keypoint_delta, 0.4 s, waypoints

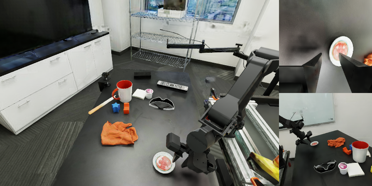R 148 542 281, -45 89 -8, -87 -42 25, 36. Camera 581, 0 61 79, 100 0 0

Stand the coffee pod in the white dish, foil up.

R503484501536517489465484509
